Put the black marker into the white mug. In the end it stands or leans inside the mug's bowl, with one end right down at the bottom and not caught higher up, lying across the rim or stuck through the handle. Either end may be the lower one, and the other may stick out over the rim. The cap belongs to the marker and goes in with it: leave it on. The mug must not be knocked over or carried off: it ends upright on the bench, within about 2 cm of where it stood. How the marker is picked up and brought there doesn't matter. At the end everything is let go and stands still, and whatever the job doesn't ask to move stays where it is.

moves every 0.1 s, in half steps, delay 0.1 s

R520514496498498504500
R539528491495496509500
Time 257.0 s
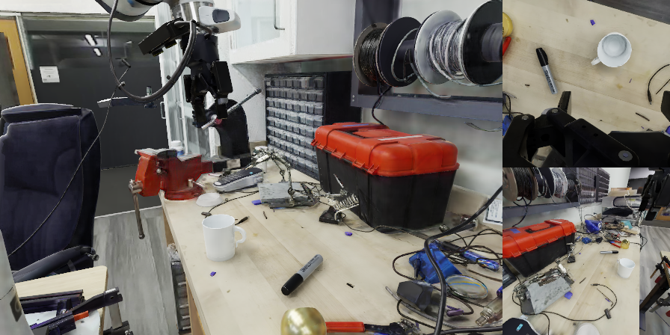C516 R479524417511599488442516580088e387438343

R564544486493494514492
R584552485491492515492
R597554485491490518494
R577538493493492514500
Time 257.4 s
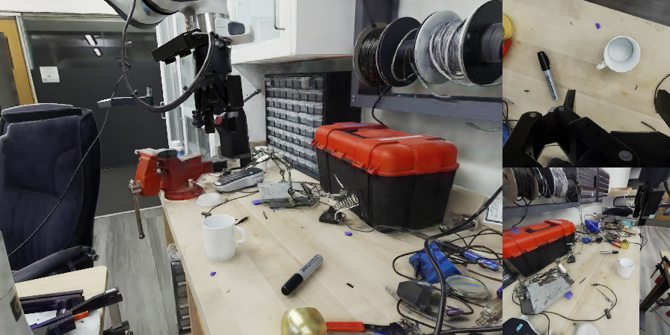C516 R485530414505599485440514578080e394437346

R577538496493492514500
R579540495492490512500
R586544491490490513500
R569532492493492511500
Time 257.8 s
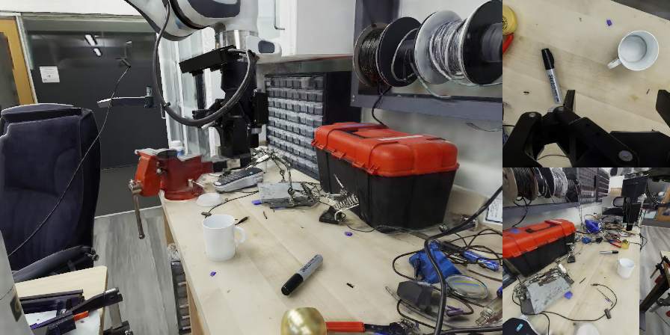C516 R494538412498598482436512576081e406437352

R570538491493492514493
R574540488491490515493
R581546485488490517494
R564534486490492513500
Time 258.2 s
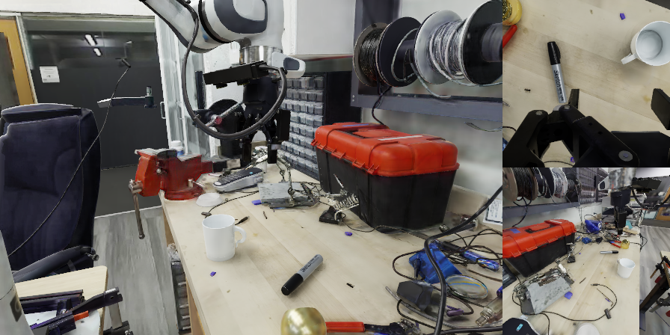C516 R503545411493598480433510574073e417439356

R567540486489492515500
R568544482490492516500
R574548480488490517500
R561536483491492515500
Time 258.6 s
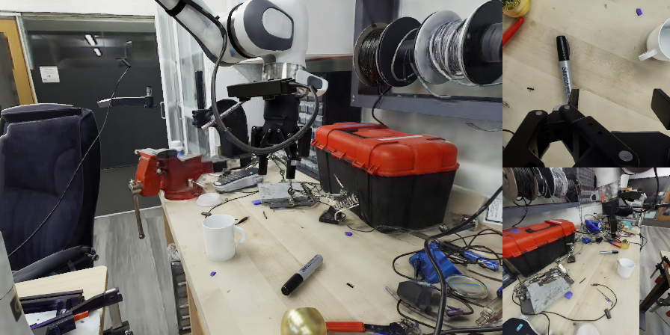C516 R511553409487596476430509571073e429443360

R561542483490492516492
R563548482488492517492
R569556480487490519493
R557542484490492513500
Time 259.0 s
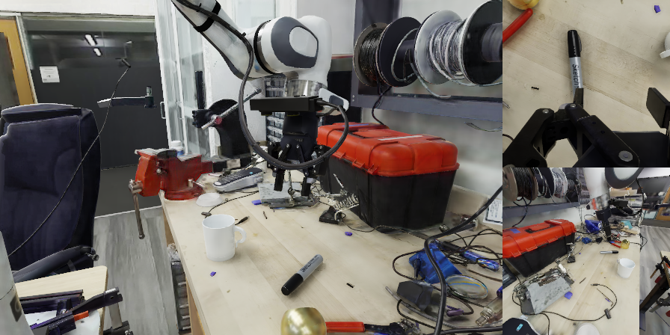C516 R519561406481594471427506569065e440449364

R554550484491492515500
R548550483491492515500
R546548483491492515500
R543544483490492513500
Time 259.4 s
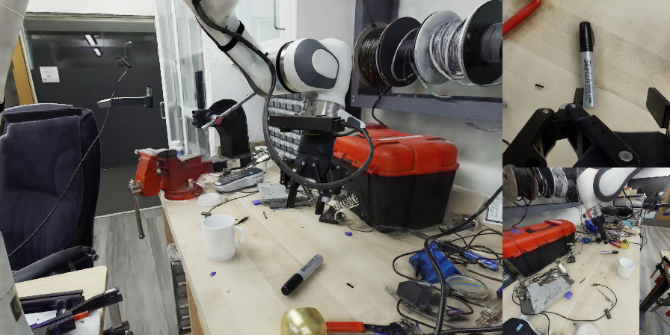C516 R525570404476592468425503566065e449456367

R535532486493494511500
R528524487492494509493
R521518488494496508493
R517514489494496508494
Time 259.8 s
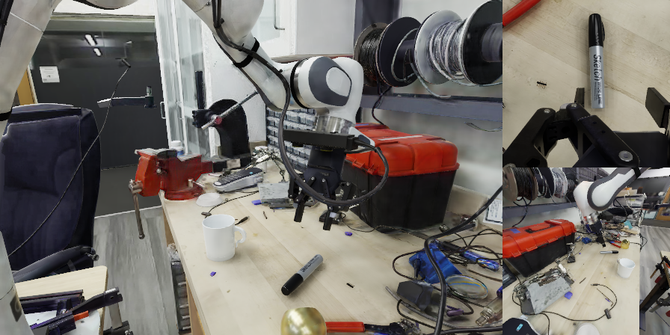C516 R528577403472589465424501565061e456462369

R515512487495496507500
R515510487494496505500
R513510487494496505500
R513508487494496505500
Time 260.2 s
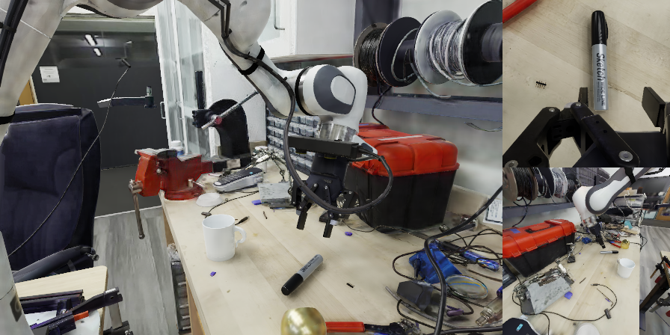C516 R529580402470588464423500564058e458465370

R511508488495496504500
R512502490495496504500
R512496490497496503500
R514492491
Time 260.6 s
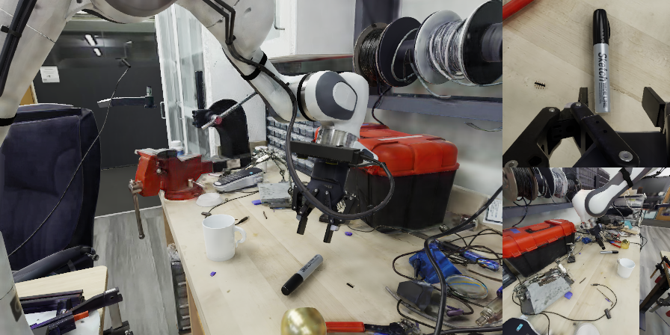C516 R529583401469588463423500564058e459467371

R511490491
R511490491
R511490491
R509492492
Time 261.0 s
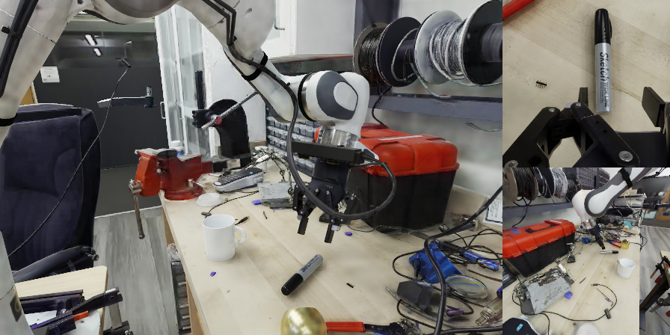C516 R529582401469587462422500563058e460467371

R506496495
hold
hold
hold
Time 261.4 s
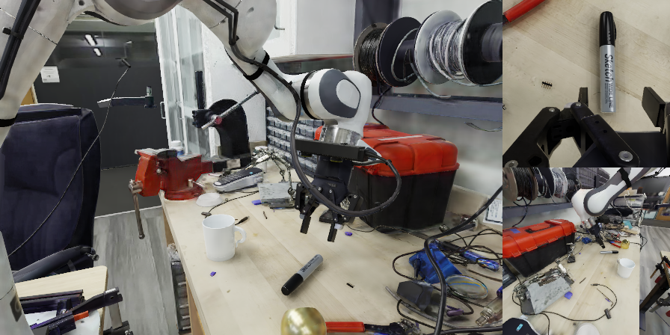C516 R530581400469587461422500562058e460467371

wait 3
R495522497
R492540494
R491552492
R492552494
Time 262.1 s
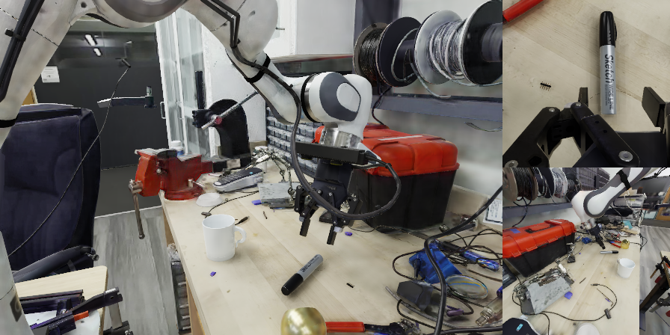C516 R530584400468586461422499562058e461468371

R495548494502500496494
R495540494502502496494
R495534494502502496495
R496530495
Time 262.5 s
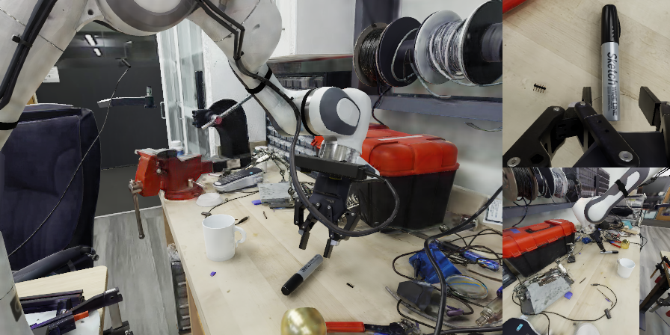C516 R529590399467586460422498562051e462471372

R496528495502502493500
R496524498502502493500
R495522497502502493493
R495524497502502493493
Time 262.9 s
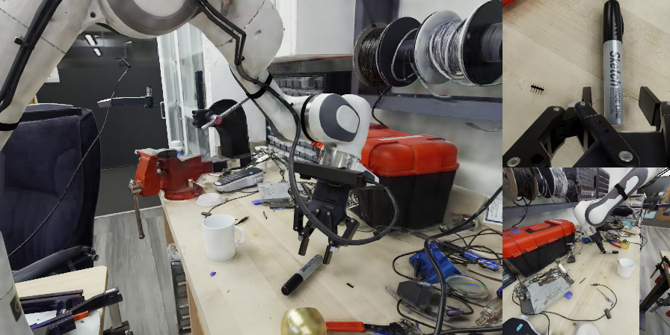C516 R528593398467586460421498562051e463472372

R496522498502502493494
R496518498501504494500
R497514500502504496500
R499510498502504493500
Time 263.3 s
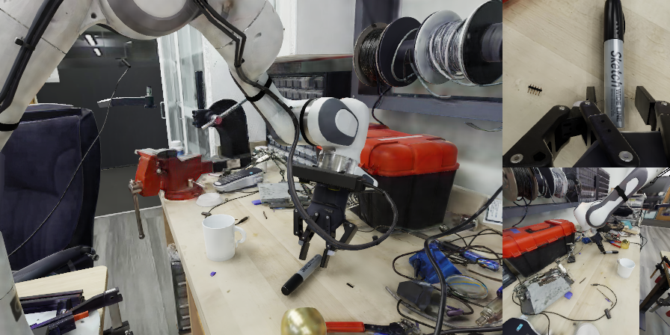C516 R528594398467586460421498561044e463472372

R500508500502504493500
R498508501502504493500
R497506500
R496502498500502497460
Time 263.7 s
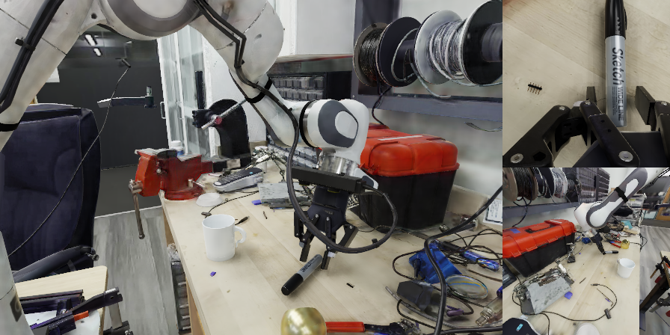C516 R528596398468586461422499562044e463472372

R496496498500502497460
R496494498500500500460
R496492498500500500468
R497494500500500500477
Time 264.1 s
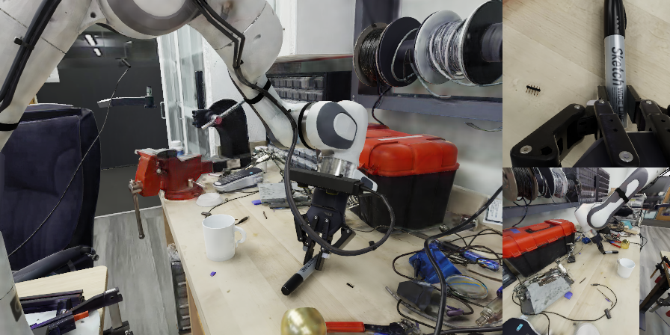C516 R528596398469587461422500563021e463472372

R499496498500500500480
R500498500500500500480
R500500500500500500480
hold
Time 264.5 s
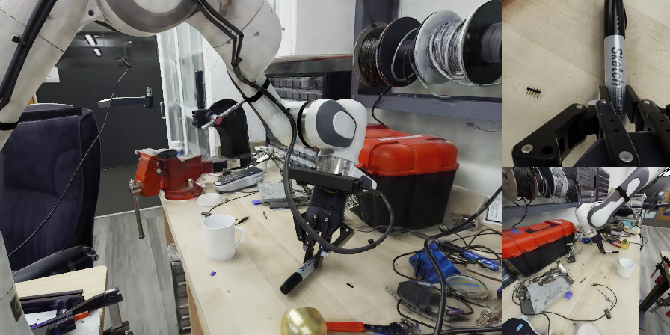C516 R528595398469587461422500563020e462470371

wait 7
R500478503504498499490
R495454504507494499490
R486426509520488496490
R475408513532480494490
R460402518539474494490
R446400519545472494490
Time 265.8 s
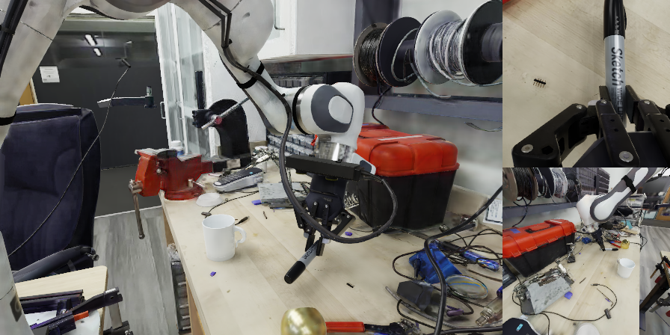C516 R528587400474591467419498558020e458464368

R434408521545470494490
R430414522545470494490
R425420523543470493490
R424424527545470491490
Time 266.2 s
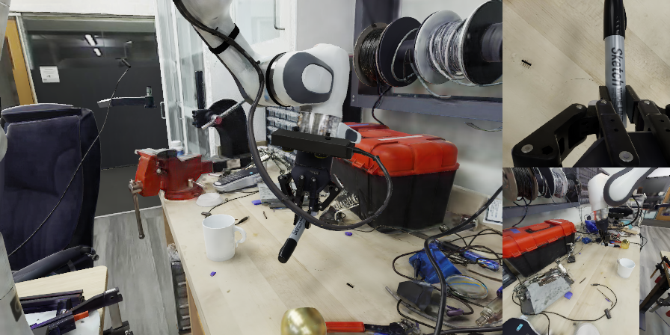C516 R522574404482597484411491546020e444450361

R422428528545468491490
R423428530545468489490
R425432531545470489490
R424434534545470489490
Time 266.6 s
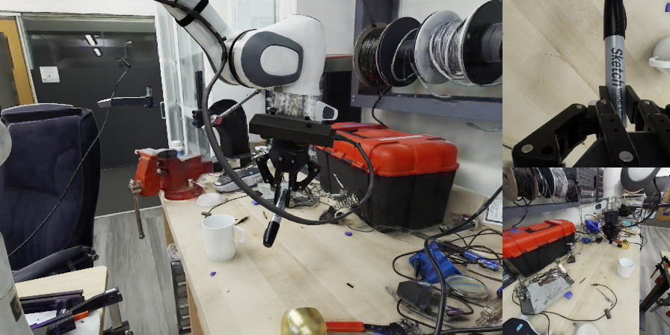C516 R512564409487599504406486530020e428442356

R423436535544470487490
R424438537544468487490
R422442541545468486490
R422446547545468486490
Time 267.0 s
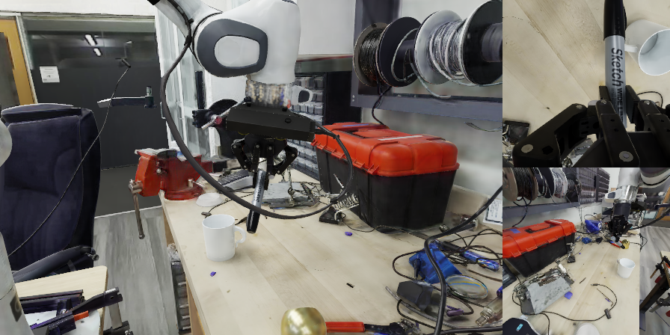C516 R501556414489597523402485514020e412438353

R421450549547470485490
R423454548544472484490
R445464537534478488490
R451470535531480487490
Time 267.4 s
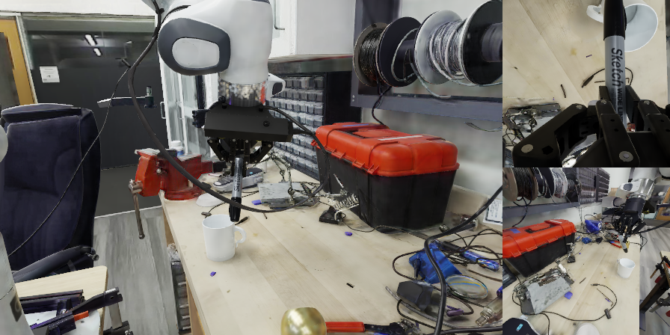C516 R490550420489591541401489498020e399437350

R458474534529482489490
R462476536528482490490
R467478535524484491490
R476478530519488492490
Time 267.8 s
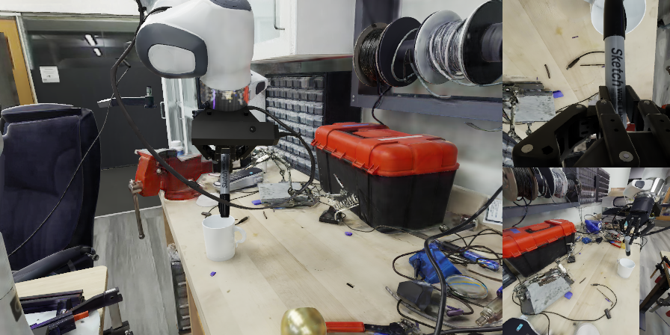C516 R483549423489586550401493490020e393437347

R482480528519490492490
R485480528518490493490
R486482527518490493490
R486482530518490493490
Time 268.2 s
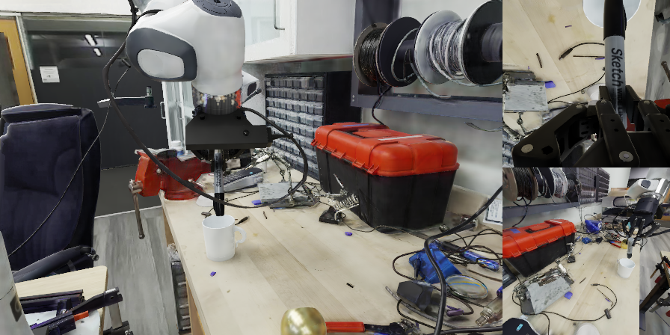C516 R479549425488584554401496486020e391437345

R486482530519490495490
R487482529516490494490
R494482524515492496490
R498480523512494495490
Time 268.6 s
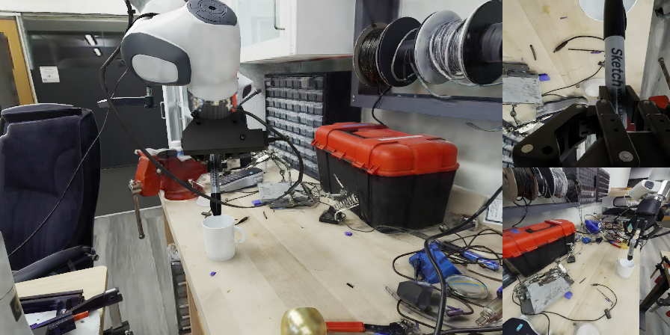C516 R477549426488581557402497483020e391437345

R501480523512496495490
R502478522510496497490
R502480522510496497490
R502480522509496495490
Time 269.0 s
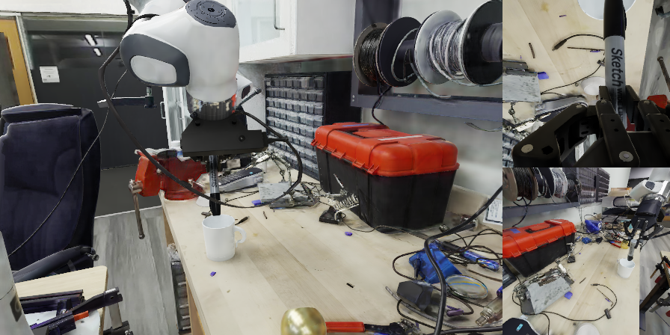C516 R476549426488581558402498482020e390437344

R502482519507496496490
R503486513
R505490509
R505496506
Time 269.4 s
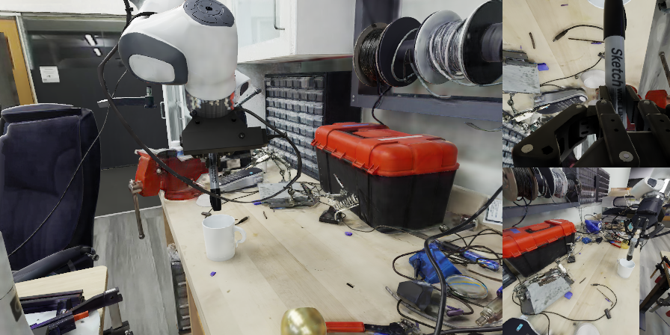C516 R476547428488579560402500480020e390437343

R503498503
hold
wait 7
R502524496
R502546490
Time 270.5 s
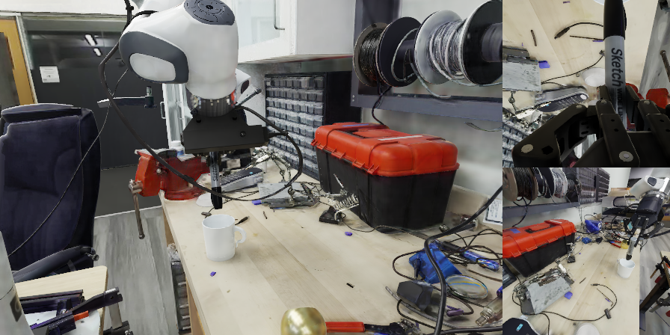C516 R477546429488579561402500480020e391437344

R506568485
R506580479
R505572481
R503564482
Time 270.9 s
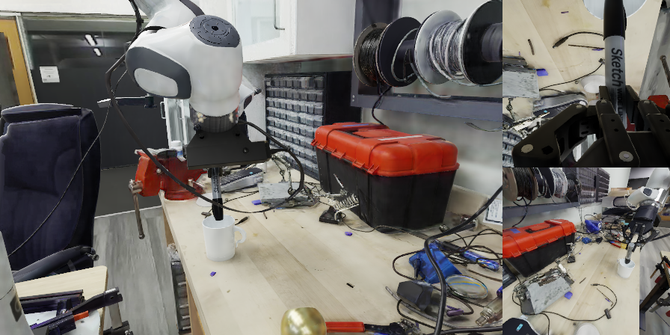C516 R477554427487578561402499480020e396437346

R501552486
R501544486
R500538487
R500532487
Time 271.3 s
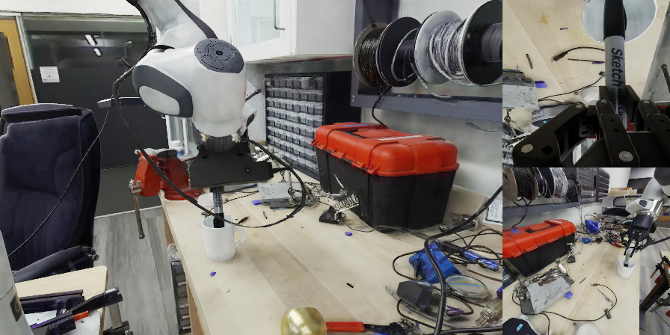C516 R478562426486578561402499480020e402436348

R500528487
R498526488
R498524488
R498524488
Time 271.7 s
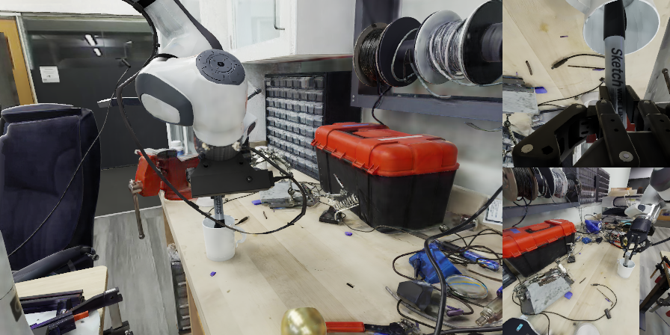C516 R478565425486578561402499480020e405437349

R498522488
R498516488
R497510490
R498506491
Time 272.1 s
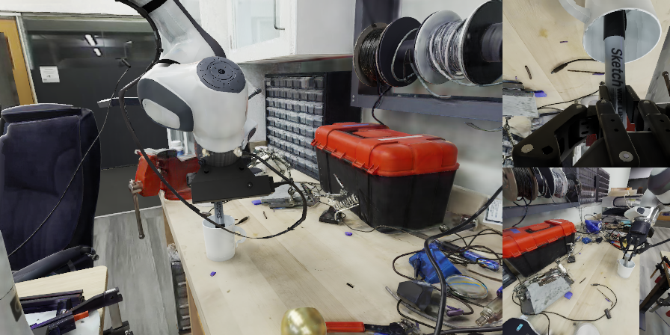C516 R478567425486578561402498480020e407437350

R498504491
R498504491
R496504493
R496502495
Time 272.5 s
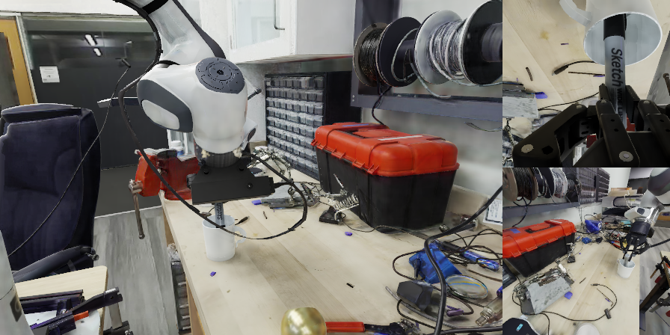C516 R478568424487578561402499480020e407437350

R497498497
R499496498
R499496498
R499496498
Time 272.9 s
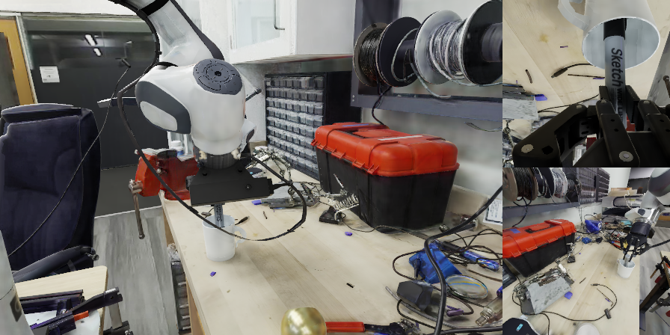C516 R478569424488579560402500480020e407437350

R499496498
R499496498
R500498500500500500531
R500498500500500500531
R500500500500500500530
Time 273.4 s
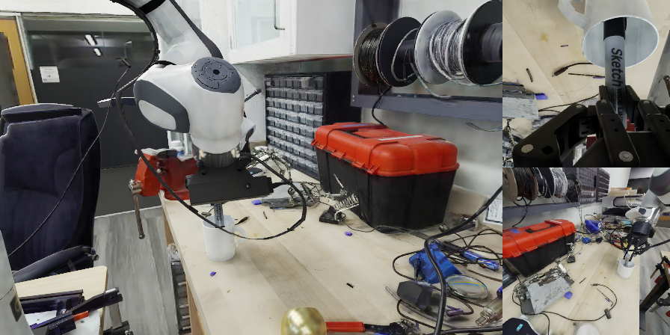C516 R478568424488579560402500480024e406437350

R498500501501500502522
R498502501501500502514
R498502501501500502505
hold
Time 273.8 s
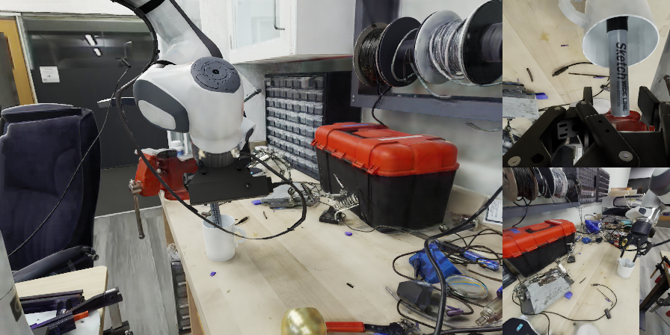C516 R478568424488579561402500480050e406437350

hold
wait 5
R501472494498500501519
R501442486498500501519
R505400475498500501536
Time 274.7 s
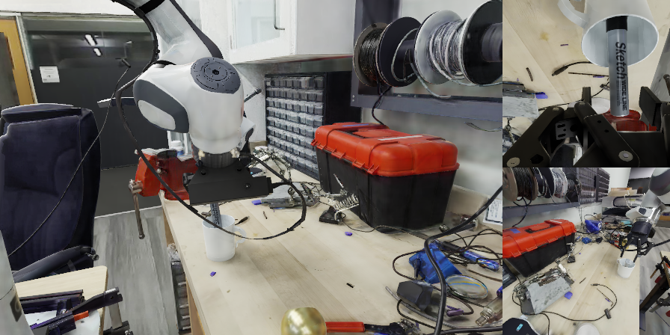C516 R478567424488578561402500480057e404437349

R508366465498502501527
R507388468497504500518
R502426475497504500510
R496466480
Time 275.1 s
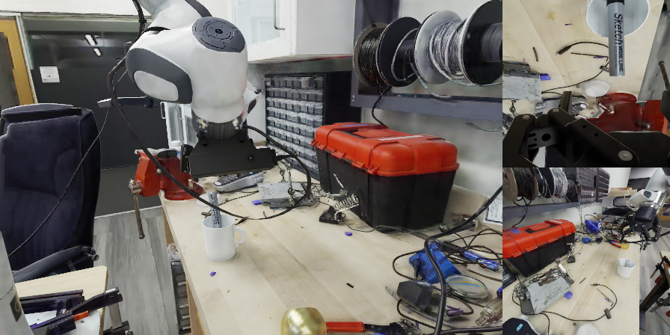C516 R479552421488577562402501479088e395437344

R493494482493502504500
R496504483493502504500
R497504484493502504500
R500502487494502502500
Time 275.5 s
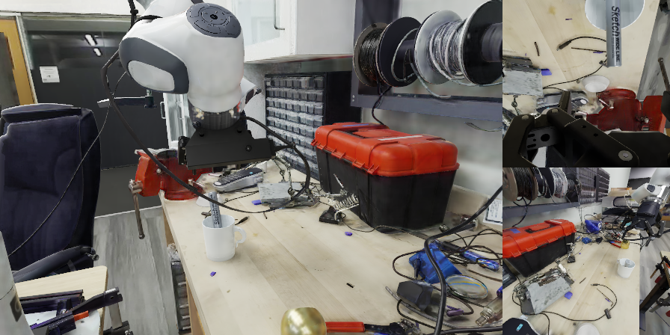C516 R479550420488577562402501480088e391437342

R499498493
hold
R500496503
R500496503
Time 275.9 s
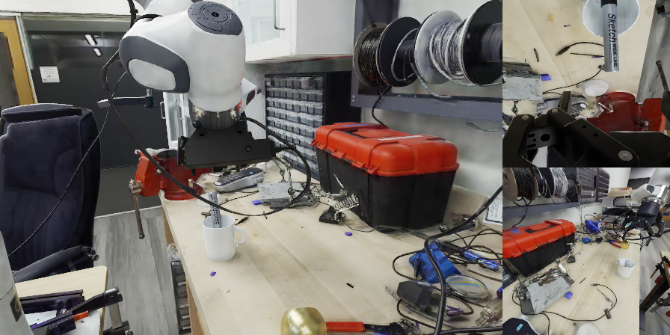C516 R479550419487579561402499480088e391437342

hold
hold
hold
hold
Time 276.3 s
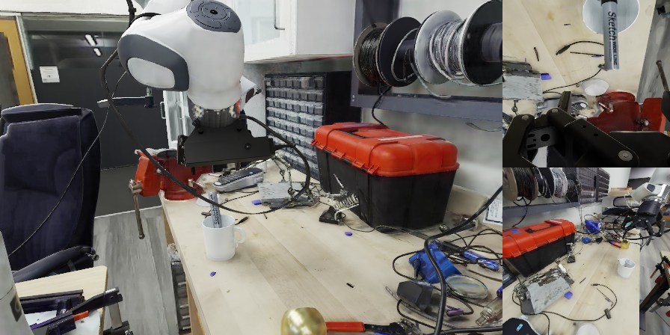C516 R479550419488579560402500480088e390437342

hold
hold
hold
hold
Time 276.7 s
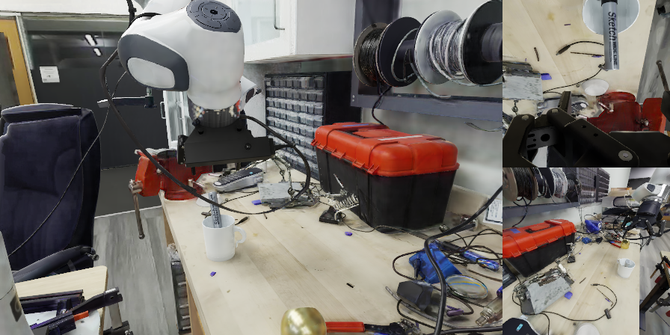C516 R479550419488579560402500480088e390437342

hold
hold
hold
hold
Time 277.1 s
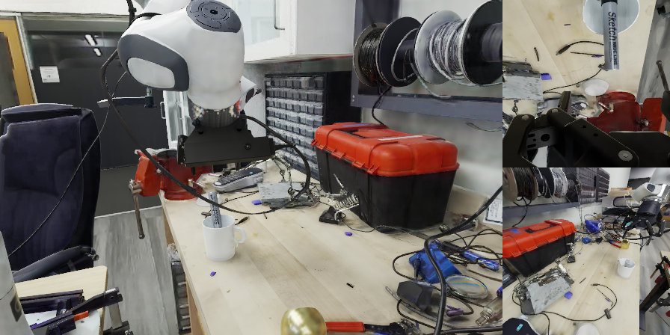C516 R479550419488579560402500480088e390437342

hold
hold
hold
hold
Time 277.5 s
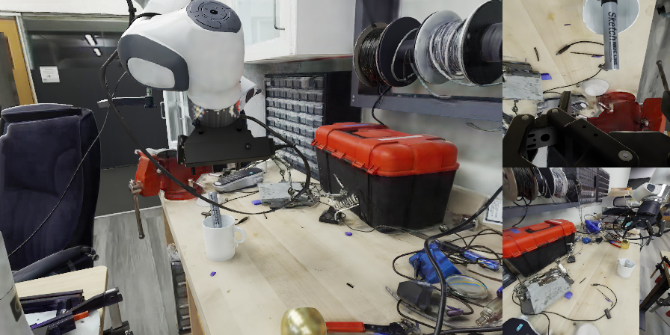C516 R479550419488579560402500480088e390437342

done
